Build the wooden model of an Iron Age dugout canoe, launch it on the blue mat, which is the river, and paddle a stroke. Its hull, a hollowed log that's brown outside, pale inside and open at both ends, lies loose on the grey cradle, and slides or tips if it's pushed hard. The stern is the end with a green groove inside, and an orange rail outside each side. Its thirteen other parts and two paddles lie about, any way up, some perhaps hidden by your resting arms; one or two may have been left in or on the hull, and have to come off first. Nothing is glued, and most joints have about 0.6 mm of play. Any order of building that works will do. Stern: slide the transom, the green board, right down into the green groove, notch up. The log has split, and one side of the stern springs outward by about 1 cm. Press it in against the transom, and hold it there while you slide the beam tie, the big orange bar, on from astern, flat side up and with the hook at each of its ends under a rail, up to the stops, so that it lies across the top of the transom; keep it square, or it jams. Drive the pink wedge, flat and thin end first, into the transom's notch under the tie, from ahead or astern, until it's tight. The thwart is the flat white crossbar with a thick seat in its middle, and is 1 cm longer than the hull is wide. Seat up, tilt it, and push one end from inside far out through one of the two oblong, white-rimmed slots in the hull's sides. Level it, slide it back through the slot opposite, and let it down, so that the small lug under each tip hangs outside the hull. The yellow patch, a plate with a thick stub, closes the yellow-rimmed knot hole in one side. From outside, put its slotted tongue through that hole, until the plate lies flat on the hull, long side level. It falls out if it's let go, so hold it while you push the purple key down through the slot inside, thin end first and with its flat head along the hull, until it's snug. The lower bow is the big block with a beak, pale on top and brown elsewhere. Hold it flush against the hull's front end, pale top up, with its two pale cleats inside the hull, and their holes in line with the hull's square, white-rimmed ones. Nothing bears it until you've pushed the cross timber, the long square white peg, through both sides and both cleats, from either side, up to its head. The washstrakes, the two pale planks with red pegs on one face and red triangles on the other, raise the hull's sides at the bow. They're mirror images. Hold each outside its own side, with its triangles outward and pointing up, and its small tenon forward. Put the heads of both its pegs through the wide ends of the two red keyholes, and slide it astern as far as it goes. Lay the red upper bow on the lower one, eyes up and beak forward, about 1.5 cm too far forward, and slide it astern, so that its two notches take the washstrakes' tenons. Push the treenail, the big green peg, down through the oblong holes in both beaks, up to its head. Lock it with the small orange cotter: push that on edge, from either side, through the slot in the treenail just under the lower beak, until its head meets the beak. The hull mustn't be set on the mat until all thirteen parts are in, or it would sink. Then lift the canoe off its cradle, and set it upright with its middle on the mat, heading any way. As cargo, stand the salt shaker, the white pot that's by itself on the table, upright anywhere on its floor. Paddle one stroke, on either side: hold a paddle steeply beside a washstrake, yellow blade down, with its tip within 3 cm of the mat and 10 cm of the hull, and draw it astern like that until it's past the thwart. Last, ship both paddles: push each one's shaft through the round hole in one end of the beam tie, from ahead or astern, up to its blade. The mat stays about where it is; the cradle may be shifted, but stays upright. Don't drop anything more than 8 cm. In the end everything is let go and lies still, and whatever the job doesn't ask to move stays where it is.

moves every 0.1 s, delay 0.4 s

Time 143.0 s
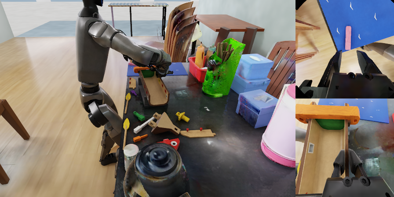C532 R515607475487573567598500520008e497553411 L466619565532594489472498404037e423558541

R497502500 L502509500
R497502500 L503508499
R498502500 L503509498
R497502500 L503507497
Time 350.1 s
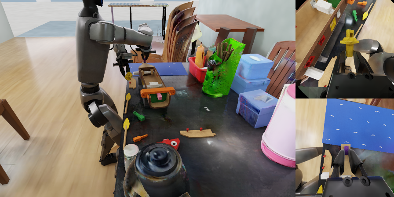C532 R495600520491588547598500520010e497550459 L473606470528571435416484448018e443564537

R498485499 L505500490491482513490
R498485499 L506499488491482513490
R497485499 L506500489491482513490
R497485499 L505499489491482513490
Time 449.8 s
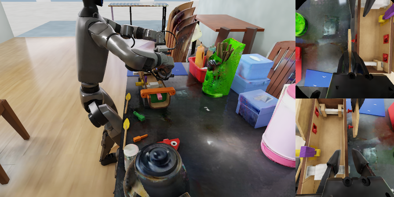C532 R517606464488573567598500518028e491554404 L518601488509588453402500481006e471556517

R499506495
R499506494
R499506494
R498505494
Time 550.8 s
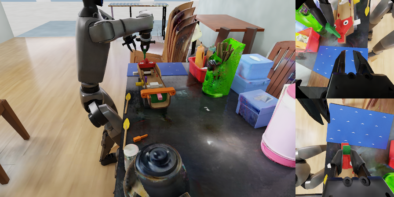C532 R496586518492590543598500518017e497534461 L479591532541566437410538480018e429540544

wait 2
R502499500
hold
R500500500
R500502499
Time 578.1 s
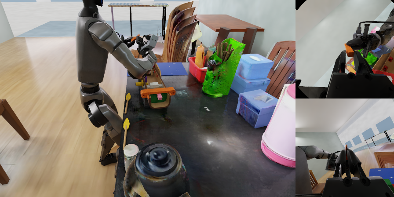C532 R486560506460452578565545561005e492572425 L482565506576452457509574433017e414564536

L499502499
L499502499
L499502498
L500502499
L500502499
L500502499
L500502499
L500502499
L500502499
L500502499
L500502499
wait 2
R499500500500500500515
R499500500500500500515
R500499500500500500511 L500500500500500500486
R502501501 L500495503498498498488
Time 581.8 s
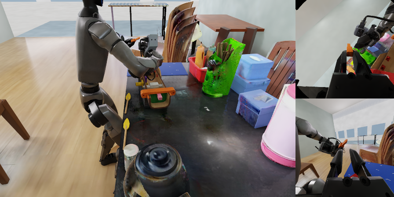C532 R490567498450476584584509553018e493567418 L482566505576453455507575434013e414564536

R509505502496502477500
R508504502497501477500 L497508503504494503490
R508504502497501477500 L495518505509488506490
R508503501498501478500 L493526507512483508490
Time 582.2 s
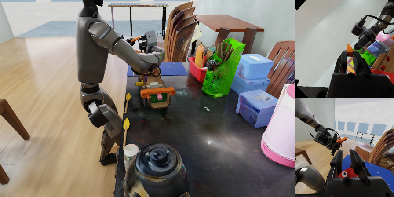C532 R491568499447494584584488552018e496564419 L482566505576453455507575434013e413564536

R508502501498500478500 L495528508514482508490
R509502500499500477500 L494530509514482508490
R509501500499500477500e502494499 L494532510513482508490
R508502500499500477500 L492533509513482508490
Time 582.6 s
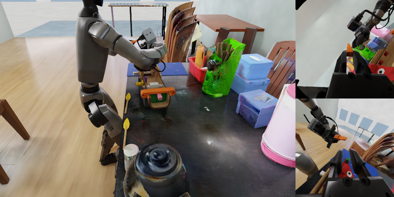C532 R493570500447511584578468554018e498560419 L481570506582459460509578438013e410564535

R509500501500500477500 L490532509512482507490
R509501501500500477500 L489530507513483507490
R510501501501500477500 L489529506513483507490
R509502501501499477500 L492530505515483508490
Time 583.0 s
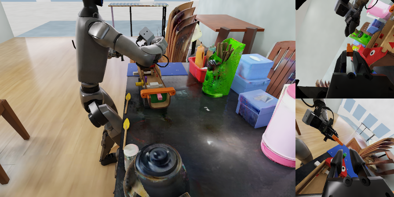C532 R494571500449527582565450557018e499557419 L479580510593473474513587453013e404564531

R509503502501499477500 L495531505515484509490
R509505503501500478500 L499533504514485510490
R509506503501500480500 L500532502512487510490
R509505502501501484500 L500528500509490509490
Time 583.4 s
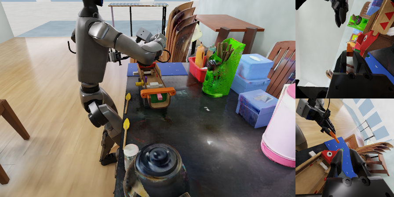C532 R495573501456541580548435559018e500555420 L476589513598481492516594469013e400567525

R509505503501502487500 L500523498507494508490
R509505504501502490500 L500520497505496507490
R509505504501502492500 L500518496504497507490
R507503504501502494500 L500515495503497506490
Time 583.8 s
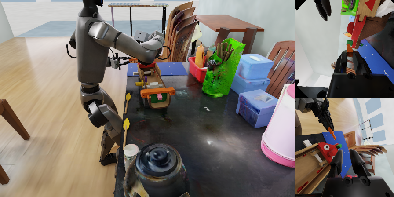C532 R496575502465550579529425560018e501554420 L477599515599490509512598486013e399572518

R508503503501503494500 L500513495502498505490
R507502503501503495500 L500513494502498505490
R506502503502502495500 L499513494502498505490
R506502503502501495500 L499512494502499504490
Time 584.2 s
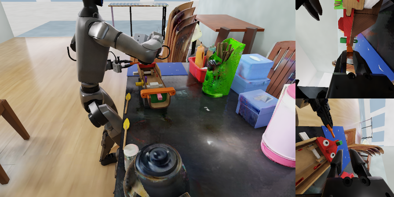C532 R498577503471554579520423560018e501554421 L478604516599495516506600493013e401576515

R505500502502501497500 L499509495501500503490
R504499501 L498506494
R505498501 L498504494
R505498501 L498503493
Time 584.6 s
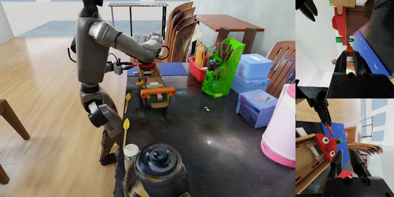C532 R499579503475555580517421560018e501554421 L478607516598498520503600496013e402577513

R505498500 L498503493
R504498500 L498503493
R504498500 L499503493
R504498500 L499503493
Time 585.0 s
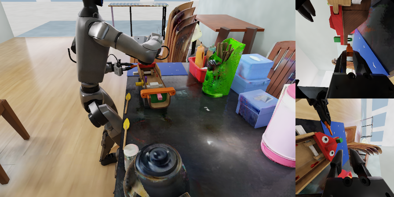C532 R499579504476556580515421559018e501555421 L478608517598499521502600497013e402578512

R504498500 L498503493
R504498500 L498503494
R504498500 L498503494
R504498500 L498503494
R504498500 L498503494
R504499500 L498503494
R503499500 L498503494
R502499500 L498503494
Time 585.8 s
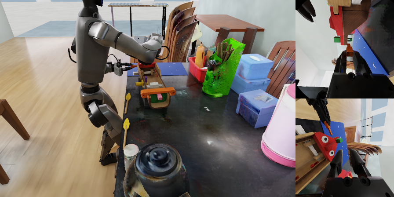C532 R499579504476555580515421559018e501555421 L478608516598499521502600497013e402578512

R501498500 L498503494
R501498500 L499502495
R501498500 L499502496
R501498500 L499501498
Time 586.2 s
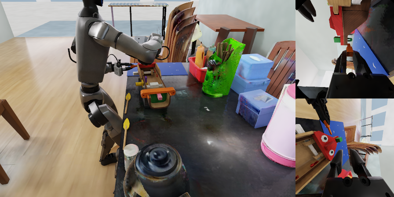C532 R500579504477555580515421559018e501555421 L478608516598499521502600497013e402578512

hold
hold
hold
hold
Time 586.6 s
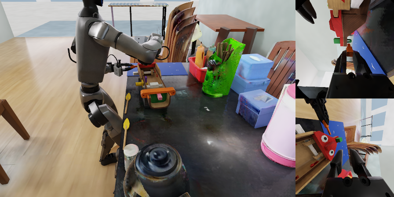C532 R500579504477555580515420559018e501555421 L478609515598500520501600497013e402578512

L503501500
L508500500500501501490
L508500500
L508500501
L508500502
L508500502
L506500501
L505500501
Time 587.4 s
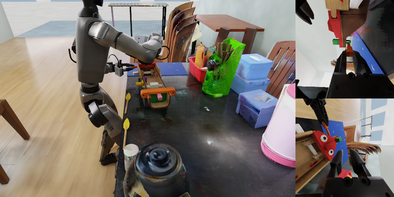C532 R500579504477555581515420558018e501555421 L480609515598501519500600497013e403578512

L505500502
L505500502
L505501502
L506500502
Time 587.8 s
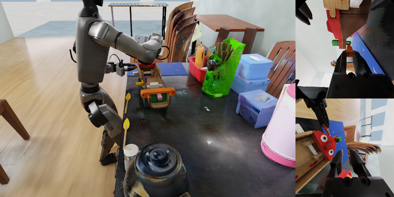C532 R500579504477555581515420558018e501555421 L482609515598501519499600497013e404579513

L508500503
L508499503
L506500503
L505500502
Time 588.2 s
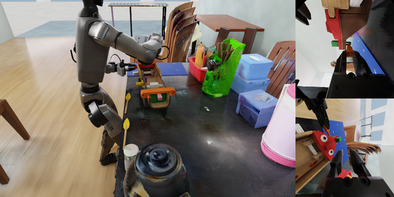C532 R500579504477555581515420558018e501555421 L483609515598501519499600497014e405580513

L504500502
L504500502
L504499502
L504500502
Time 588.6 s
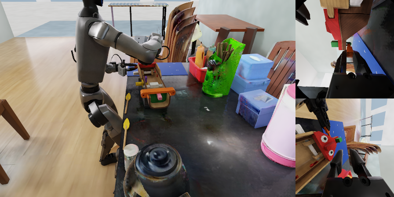C532 R500579504477555581515420558018e501555421 L485609516598501518500600497014e406580513

L503500502
L503499502
L503500502
L503500502
L500499502
L498498501
L496498501
L497497501
L498497502
L500497502
L500498503
L500498502
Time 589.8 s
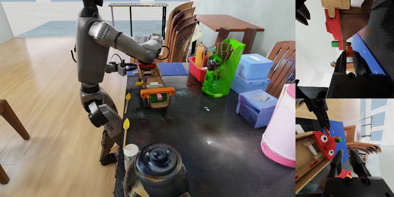C532 R500579504477555581515420558018e501555421 L484609516598502518499600497014e406580513

L500498502
L500498502
L501498502
L501499502
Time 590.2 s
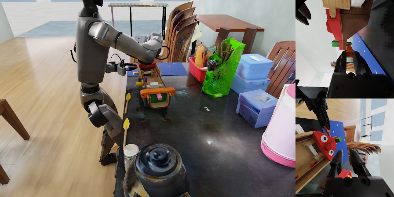C532 R500579504477555581515420558018e501555421 L484609516598501518499600497014e405580513

L500499502
L500499502
L500499502
L501499502
L501499502
L500499502
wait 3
L500500502
L501500502
L502500502
L503500501
L503500501
L504500501
L504501501
L504501501500500499490
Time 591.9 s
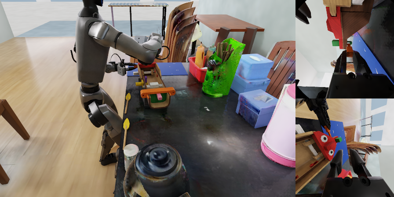C532 R500579504477555581515420558018e501555421 L483609516598501519500600497014e405579513

L504501501
L504500501
L505499501
L504499501
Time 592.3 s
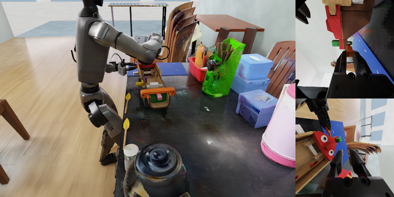C532 R500579504477555581515420558018e501555421 L484609516598501519500600497014e406580513

L504500500
L503500500
L502500500
hold
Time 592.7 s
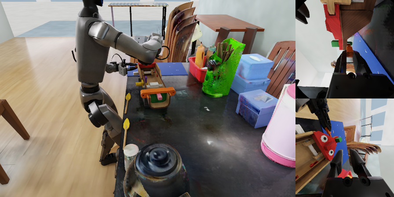C532 R500579504477555581515420558018e501555421 L485609517598500519501600497014e407580513

hold
hold
hold
hold
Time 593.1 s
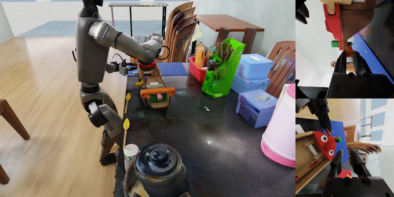C532 R500579504477555581515420558018e501555421 L486609517598500519501600497014e407580513

hold
L504499501
L506499502
L506499502
L505499501
L505499501
L506499501
L506499502
L506499502
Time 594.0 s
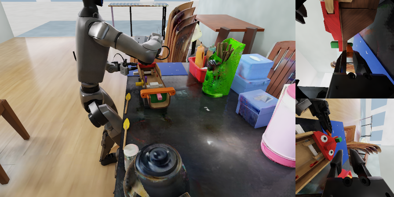C532 R500579504477555581515420558018e501555421 L488609517598500519500600497014e408581514

L505499501
L504499501
L503499501
L502499501
